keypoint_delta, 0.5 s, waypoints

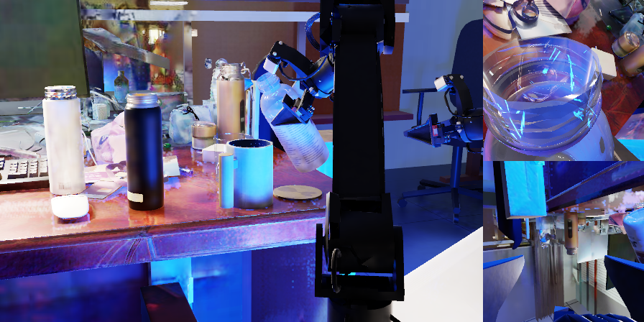R 355 197 1089, -70 24 67, -70 -3 -72, 88. L 76 149 1045, -64 61 47, 28 -39 88, 72. Camera 296, 0 23 97, 100 0 0

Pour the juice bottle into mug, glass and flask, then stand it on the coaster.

R500500500 L466508547511515482552505563
